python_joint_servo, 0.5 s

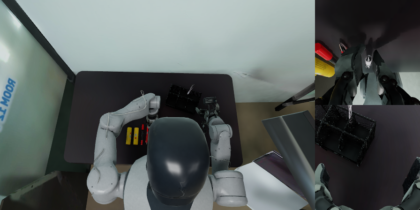R joints -90 -79 94 -126 -76 -4 64, 453 -247 196, 80 13 -59, 15 -99 -1, 121. L joints 15 -79 12 -54 -18 40 -75, 358 86 20, -39 -1 -92, 0 -100 1, 11. Camera 29 35 1310, 36 2 -93, 3 -100 -1
right.servo_j([-1.564, -1.384, 1.637, -2.203, -1.321, -0.071, 1.114])
right.gripper.move(0.121)
left.servo_j([0.260, -1.384, 0.203, -0.944, -0.313, 0.693, -1.304])
left.gripper.move(0.011)

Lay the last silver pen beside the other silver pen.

left.servo_j([0.260, -1.389, 0.213, -0.932, -0.318, 0.686, -1.297])
left.gripper.move(0.026)
